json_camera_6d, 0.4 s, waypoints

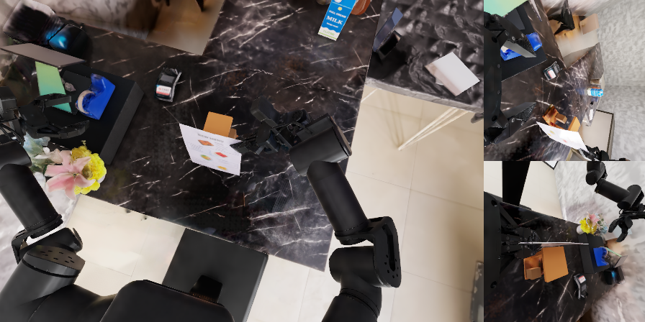R -21 -48 798, -73 15 66, 25 -85 47, 2. L -502 -164 802, 62 -39 68, 64 75 -16, 103. Camera 1038, 0 -23 -97
{"right": {"position": [-0.021, -0.048, 0.798], "rotation": [-0.633, -0.512, -0.581, 0.250, -0.845, 0.472], "gripper": 0.002}, "left": {"position": [-0.502, -0.164, 0.802], "rotation": [0.448, -0.539, -0.713, 0.642, 0.749, -0.163], "gripper": 0.103}}

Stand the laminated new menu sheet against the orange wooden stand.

{"right": {"position": [-0.020, -0.063, 0.810], "rotation": [-0.638, -0.507, -0.580, 0.235, -0.845, 0.480], "gripper": 0.000}, "left": {"position": [-0.502, -0.164, 0.802], "rotation": [0.448, -0.539, -0.713, 0.642, 0.749, -0.163], "gripper": 0.103}}
